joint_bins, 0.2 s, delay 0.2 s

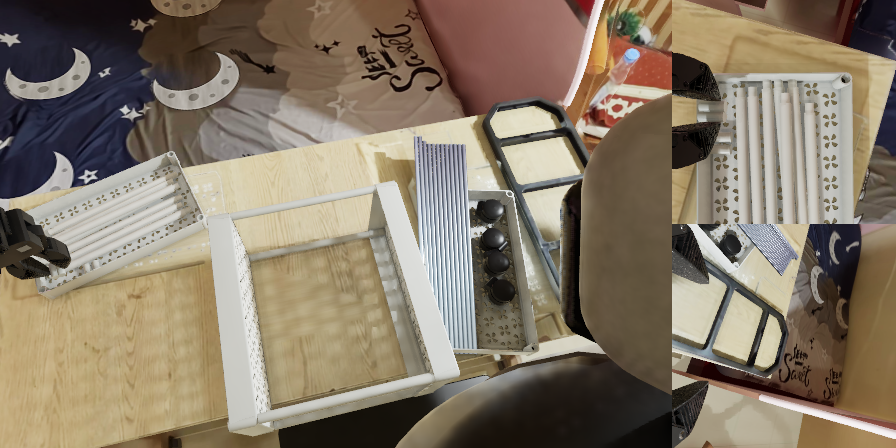R joints 4 -7 -47 -129 33 48 94, 367 -444 192, 73 32 -60, 37 -93 -4, 92. L joints -79 57 -92 -42 100 67 5, 453 564 56, 11 4 -99, 27 -96 -1, 20. Camera 82 159 767, 44 -10 -89, -21 -98 0

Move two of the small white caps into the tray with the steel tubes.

128 128 128 128 128 128 128 255 128 128 128 128 128 128 128 42
